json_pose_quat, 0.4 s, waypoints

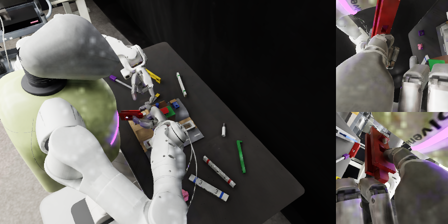R 252 -22 222, -60 69 -40, -80 -53 28, 22, tips -40 -77 198, -37 -106 197, -20 -74 103, 1 -77 96, 20 -84 87. L 311 65 190, -70 -63 -34, 68 -43 -59, 45, tips -49 66 202, -47 120 202, -20 74 102, 0 76 96, 18 82 86. Camera 68 -598 1023, 30 52 -80, 86 -50 0
{"right": {"position": [0.252, -0.022, 0.222], "rotation": [0.147, -0.697, 0.463, 0.527], "gripper": 0.022, "thumb": [-0.040, -0.077, 0.198], "index": [-0.037, -0.106, 0.197], "middle": [-0.020, -0.074, 0.103], "ring": [0.001, -0.077, 0.096], "little": [0.020, -0.084, 0.087]}, "left": {"position": [0.311, 0.065, 0.190], "rotation": [0.017, 0.622, 0.532, -0.575], "gripper": 0.045, "thumb": [-0.049, 0.066, 0.202], "index": [-0.047, 0.120, 0.202], "middle": [-0.020, 0.074, 0.102], "ring": [0.000, 0.076, 0.096], "little": [0.018, 0.082, 0.086]}}

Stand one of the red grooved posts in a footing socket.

{"right": {"position": [0.261, -0.053, 0.215], "rotation": [0.148, -0.762, 0.460, 0.432], "gripper": 0.000}, "left": {"position": [0.310, 0.065, 0.190], "gripper": 0.048, "index": [-0.046, 0.120, 0.202]}}
